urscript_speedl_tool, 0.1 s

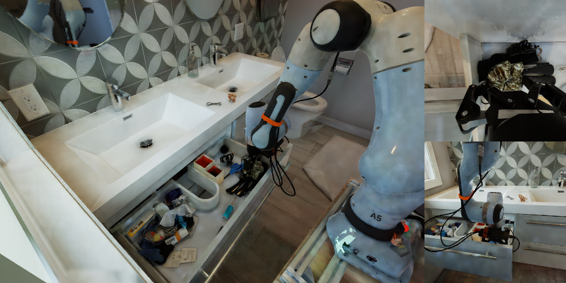R 204 748 683, 8 99 -10, -63 -3 -78, 84. Camera 524, 0 64 77, 100 0 0

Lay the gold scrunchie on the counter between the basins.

speedl(in_tool([-0.002, 0.004, -0.001, 0.00, 0.00, 0.00]), a=5)
rq_move(121)
